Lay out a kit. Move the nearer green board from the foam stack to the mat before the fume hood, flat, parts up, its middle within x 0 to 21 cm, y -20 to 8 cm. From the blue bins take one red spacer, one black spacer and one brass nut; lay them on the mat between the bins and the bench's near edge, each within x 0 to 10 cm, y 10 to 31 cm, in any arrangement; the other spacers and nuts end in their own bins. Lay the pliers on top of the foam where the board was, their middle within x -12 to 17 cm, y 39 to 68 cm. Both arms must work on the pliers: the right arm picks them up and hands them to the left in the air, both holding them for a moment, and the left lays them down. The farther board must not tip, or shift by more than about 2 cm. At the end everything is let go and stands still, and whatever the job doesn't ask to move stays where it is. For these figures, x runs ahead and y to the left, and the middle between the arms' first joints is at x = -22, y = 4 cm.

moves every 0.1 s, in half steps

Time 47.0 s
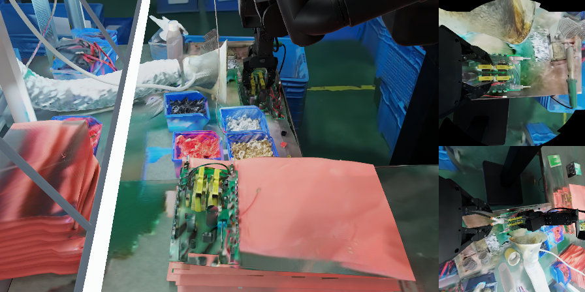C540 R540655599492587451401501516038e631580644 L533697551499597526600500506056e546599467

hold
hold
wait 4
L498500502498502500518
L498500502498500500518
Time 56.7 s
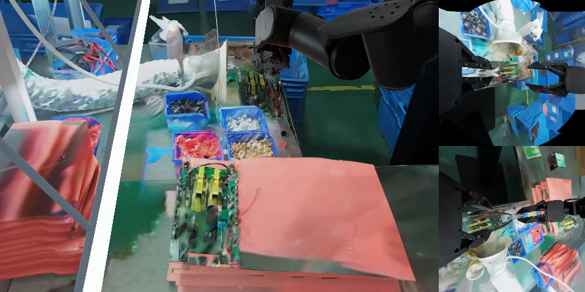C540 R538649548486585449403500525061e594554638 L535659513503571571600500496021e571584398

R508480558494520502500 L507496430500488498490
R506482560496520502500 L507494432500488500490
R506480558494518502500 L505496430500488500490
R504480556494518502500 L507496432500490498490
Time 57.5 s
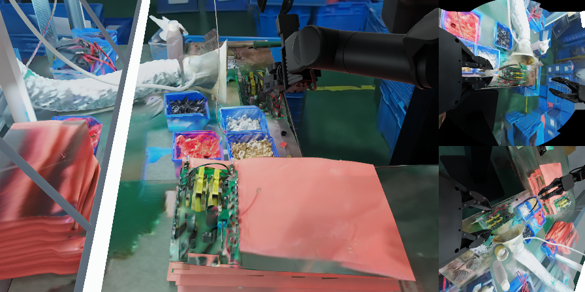C540 R540643571472582450412500548061e628579644 L537656484491570571599500513021e598575385

R500496504 L509498430500488498490
L507498430500488500490
L507500430500488500490
L509500428500486498490
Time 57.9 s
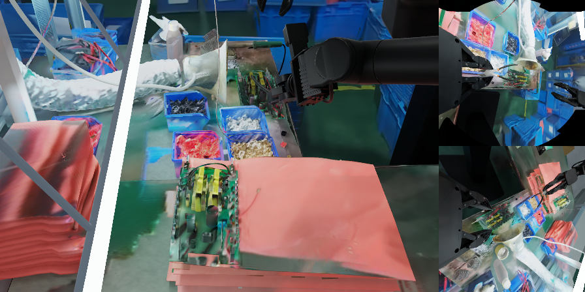C540 R540643572472582450413500549061e629580644 L538654470485570570598501521021e610570383

L509500428500486498490e546462498
L509502428500486500490e540460502
L511506426500488498490
L511504426500488498490
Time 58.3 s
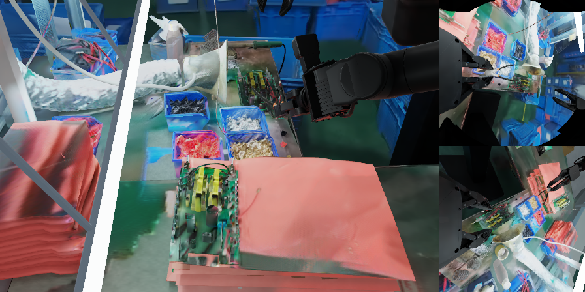C540 R540643571472582449413500549061e629580644 L539654456478569569596500530021e619563383

L511504426498486500490
L513504428500486498490
L515504429500486498490
L513504428500486500490
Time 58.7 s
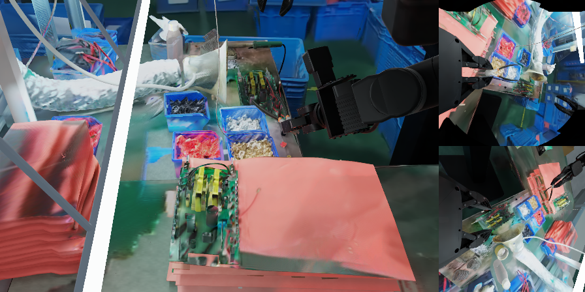C540 R540643571472582449413500549061e629580644 L541654441471569567592501538021e627559384

L515506429500486498490e516474507
L515506429500486498490e512474506
L515506427498486498490
L515506427500486498490
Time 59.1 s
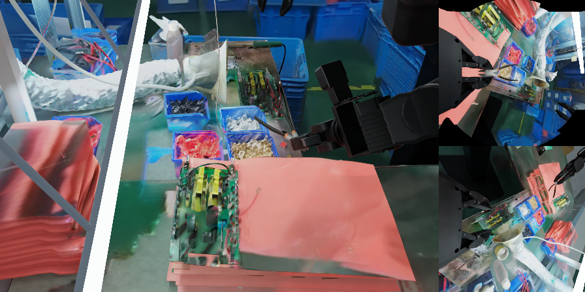C540 R540643571472582449413500549061e629580644 L544654427465569564588501547021e630555386

L515506429500486498490
L515506429500486498490
L515504429500486500490
L513504426500486500490
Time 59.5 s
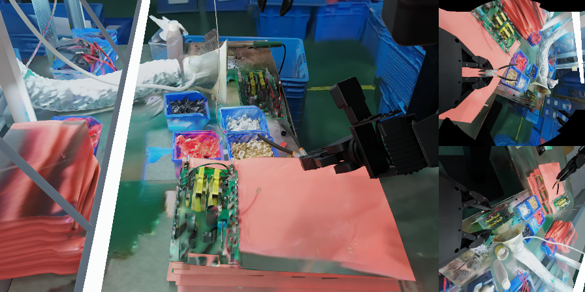C540 R540643571472582449413500549061e629580644 L547654413460568561583500555021e633554386

L515504429500486500490e496492500
L513508430500488500490e490494498
L517516431500488498490
L512522440500492498490
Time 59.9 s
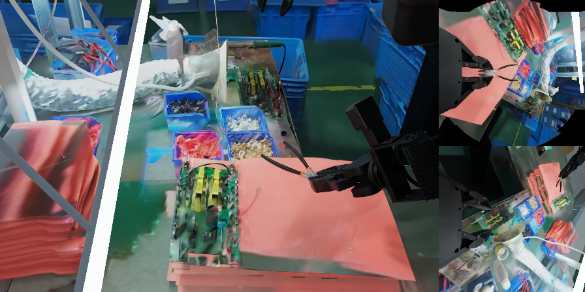C540 R540643571472582449413500549061e629580644 L549656399454568558578500562021e632554386

L510524452500494498490
L503516472
L503518478
L501520480
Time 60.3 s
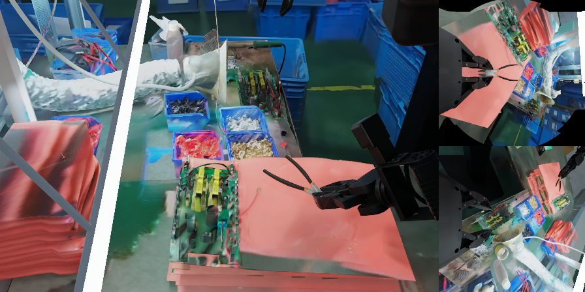C540 R540643571472582449413500549061e629580644 L550659393453568557577500564021e630557385

L503520480
L501514486
L500512490
L500512492
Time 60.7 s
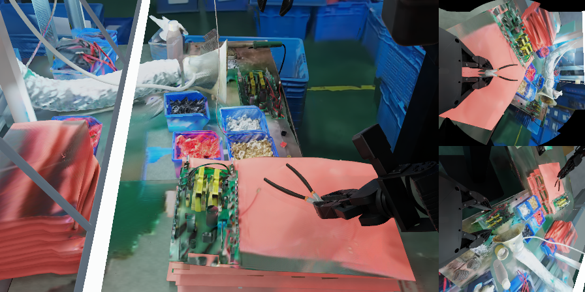C540 R540643571472582449413500549061e629580644 L550662390453568557577500564021e628559384

L502512490
L500510490
L500510492
L500510494
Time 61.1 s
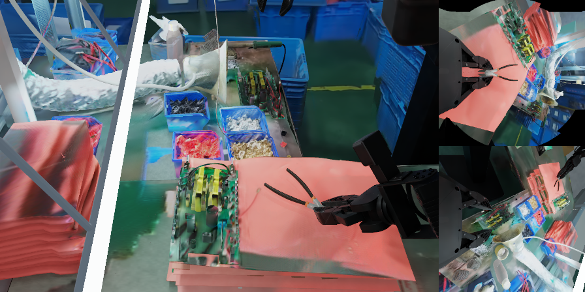C540 R540643571472582449413500549061e629580644 L550664388453568557577500564021e626561384

L500508496
hold
hold
hold
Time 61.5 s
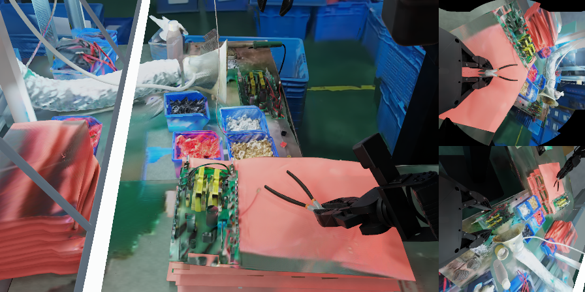C540 R540643571472582449413500549061e629580644 L550665387453568557577500564021e626562384

L500500500500500500524
L500500500500500500524
L500500500500498500521
L502500500500498500508
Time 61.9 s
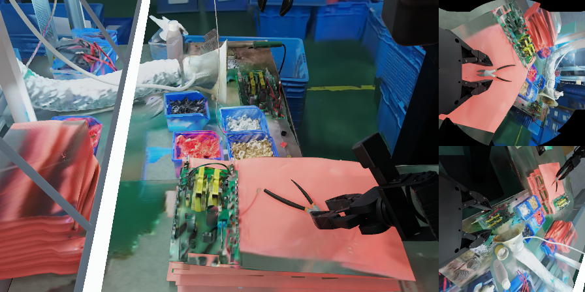C540 R540643571472582449413500549061e629580644 L550664388453568557577500564043e626562384

hold
hold
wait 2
L504486496
L506472492
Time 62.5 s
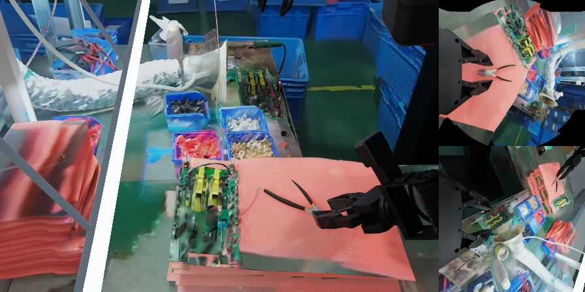C540 R540643571472582449413500549061e629580644 L551663387453568556577500564044e627560384

L509448486
L511434484
L511428480
L511430482
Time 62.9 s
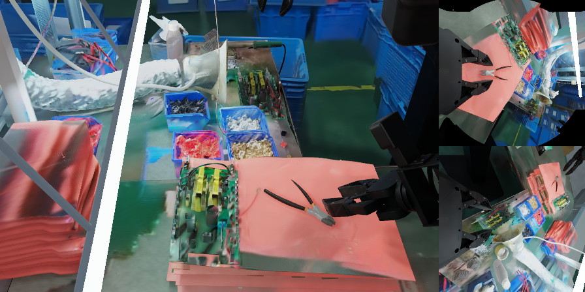C540 R540643571472582449413500549061e629580644 L554650384453568556577500564044e633554386

L509444486
L506456488e506472508
L504478496e498482504
L502494500
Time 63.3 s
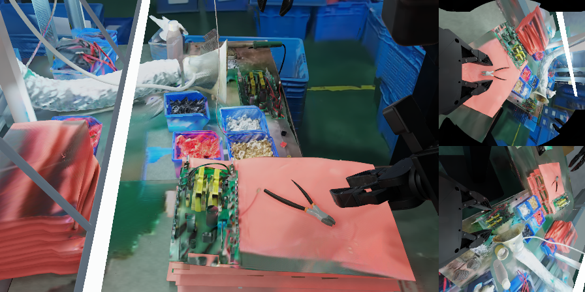C540 R540643571472582449413500549061e629580644 L555643382453568556576500565044e635549388

hold
hold
hold
hold
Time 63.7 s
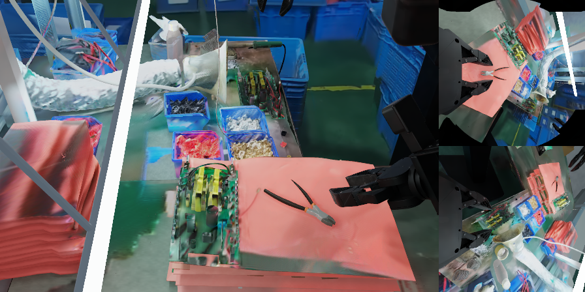C540 R540643571472582449413500549061e629580644 L555643382453568556576500564044e635549388

hold
hold
hold
hold
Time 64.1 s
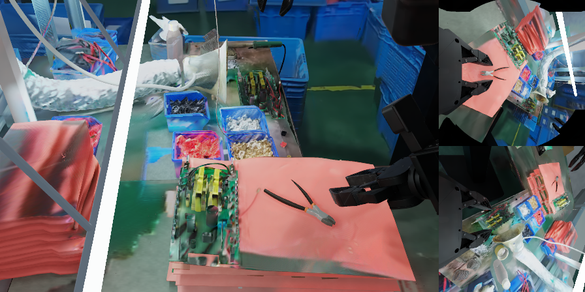C540 R540643571472582449413500549061e629580644 L555643382453568556577500564044e635549388

hold
hold
hold
hold
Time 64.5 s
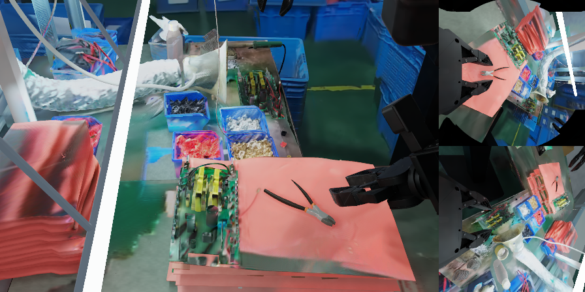C540 R540643571472582449413500549061e629580644 L555643382453568556577500564044e635549388

done
